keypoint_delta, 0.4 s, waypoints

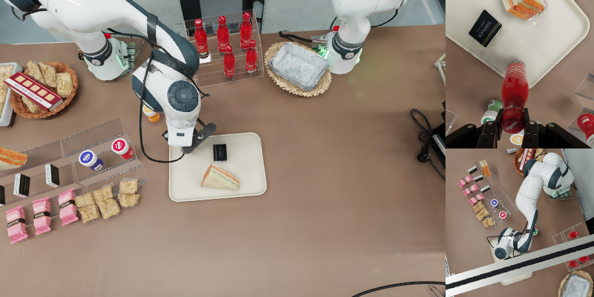R -185 840 422, -21 95 24, -71 2 -70, 29. Camera 1054, -4 92 38, 100 5 0

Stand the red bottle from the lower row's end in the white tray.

R504525489477502473519500513
